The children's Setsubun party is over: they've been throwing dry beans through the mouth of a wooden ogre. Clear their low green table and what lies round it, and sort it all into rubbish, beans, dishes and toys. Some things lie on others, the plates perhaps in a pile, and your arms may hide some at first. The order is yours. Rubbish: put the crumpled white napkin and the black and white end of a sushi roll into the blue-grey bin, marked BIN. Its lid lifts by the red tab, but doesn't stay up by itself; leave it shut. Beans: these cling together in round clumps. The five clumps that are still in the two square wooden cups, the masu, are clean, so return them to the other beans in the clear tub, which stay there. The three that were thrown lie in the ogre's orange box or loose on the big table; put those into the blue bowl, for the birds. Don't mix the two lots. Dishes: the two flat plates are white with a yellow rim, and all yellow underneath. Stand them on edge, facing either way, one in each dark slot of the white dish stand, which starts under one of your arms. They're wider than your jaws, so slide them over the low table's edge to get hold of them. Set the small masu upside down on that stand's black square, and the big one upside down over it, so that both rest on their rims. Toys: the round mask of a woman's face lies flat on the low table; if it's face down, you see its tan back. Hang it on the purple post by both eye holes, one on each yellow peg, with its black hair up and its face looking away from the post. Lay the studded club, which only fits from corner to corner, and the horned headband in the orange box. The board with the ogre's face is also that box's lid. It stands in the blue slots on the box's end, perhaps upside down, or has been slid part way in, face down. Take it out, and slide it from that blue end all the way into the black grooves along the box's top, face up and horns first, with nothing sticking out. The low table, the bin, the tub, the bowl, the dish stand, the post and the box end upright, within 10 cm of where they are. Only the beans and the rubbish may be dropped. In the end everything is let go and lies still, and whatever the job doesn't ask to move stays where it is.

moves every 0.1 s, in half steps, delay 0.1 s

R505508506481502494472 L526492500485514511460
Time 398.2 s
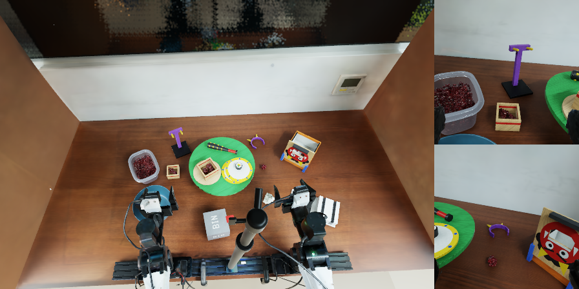C556 R561703344483506598598487517094 L440705341495507600599492506095

R507518511465504487472 L552484499470526521460
R511534515446504479486 L580476494459544534477
R518534516443502471500 L590466493458552542495
R517554514437498470500 L592482491454556547500
R513566511435492470500 L592492493452558549500
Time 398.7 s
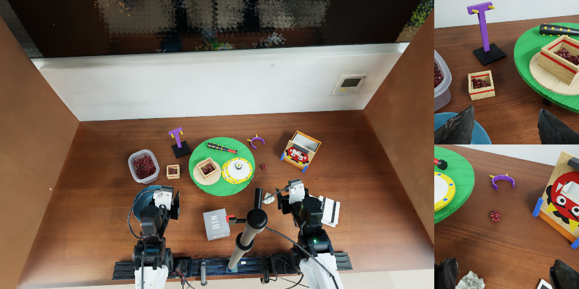C556 R561717345486546588597487523066 L454709339516540590598503481051

R503568506435484476500 L588496494455556551500
R490564503438478480500 L588496496457556550500
R472544503449470487500 L592496495461556550500
R458528504459464494500 L596498497463556550500
R452508501474464502500 L604498492465554552500
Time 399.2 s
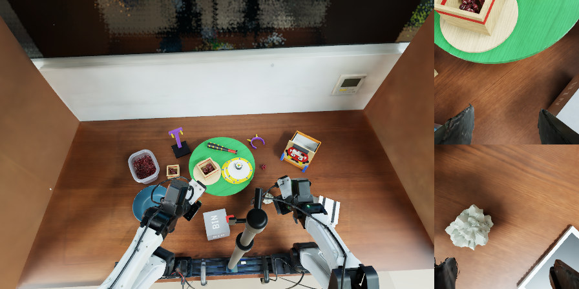C556 R561737341488587548592492539066 L475715333528581551576514436051

R450498499483464508500 L609502490465554552500
R462488502493474509500 L617500485467552551500
R473482511501482506500 L623504480467552551500
R481478516507488505500 L616506477472546543500
R486478517506490503500 L608508476475540537500
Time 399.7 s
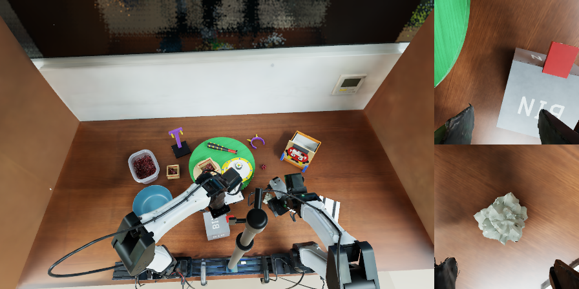C556 R556740338481592533586500551066 L498719326502599511538509408051

R488480517506492503500 L576502473481528528500
R488480517506492503500 L554500473484520520500
R489484513504494502500 L529494485491512509500
R493492507 L522494498496506500500
R498496502 L516494502
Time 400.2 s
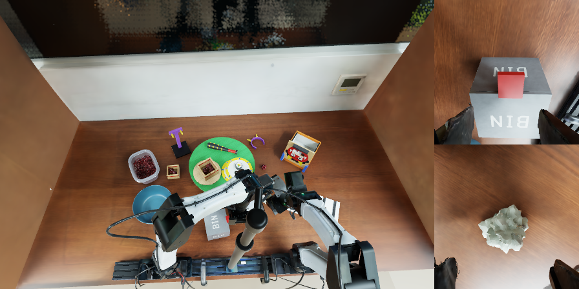C556 R554738340478591534584500554066 L509721320483599498521501402051

L514494503
L512496501
L512496501
L510498501
L508498499
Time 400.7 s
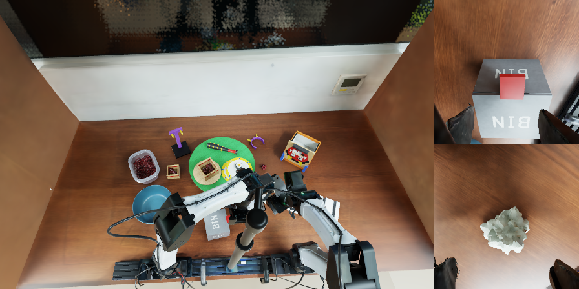C556 R554738340478591534584500555066 L510721320484599498520502402051

L504500498
hold
hold
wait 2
R469496491496486496500 L456492504508484495500
R436492482491472495500 L413486510515468489500
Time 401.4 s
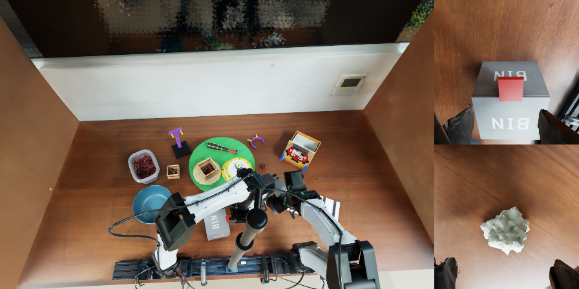C556 R553738340478592533583500556066 L510721320484599498520501402051

R423492467489466489500 L366472525528444475500
R430496457487470485500 L346456547539424466500
R457502454488480483500 L340456551543414464500
R480504460490490483500 L340464549541412466500
R498504478495500486500 L343468541541412470500
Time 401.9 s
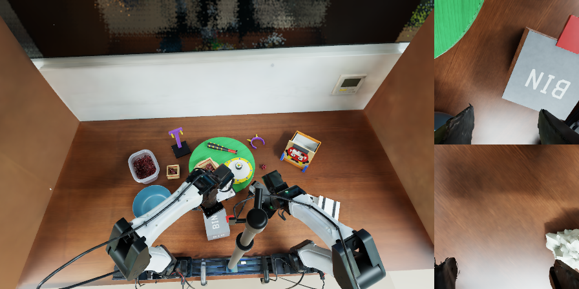C556 R539736330477596517566502575066 L484714327503599514558510419051

R504502496499504492500 L349468535544414472500
R506502503501506494500 L356466526544416476500
R506502503502506496500 L359466519544418478500
R504502502502504496500 L365468513542418478500
R504502502 L368466509540418478500
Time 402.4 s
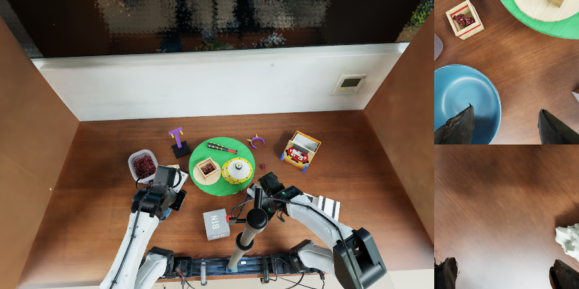C556 R538736329480597516566501576066 L453704335502587549595514471051

R504502502 L384468507536426480500
L398470508534432481500
L425478509528446481500
L441484512522456482500
L466498505513472485500
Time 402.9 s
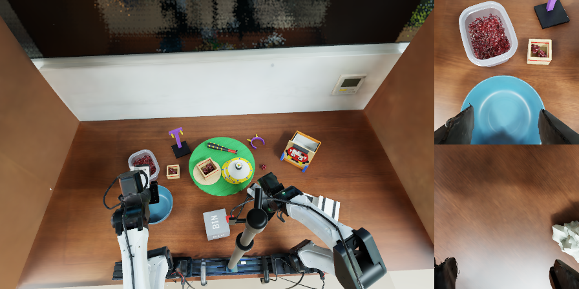C556 R539736329481597517567500574066 L430695339483572567598505520051

L484506500507484489500
L494508499505490493500
L494508499504492496500
L492510497502494498500
L494512497502494498500
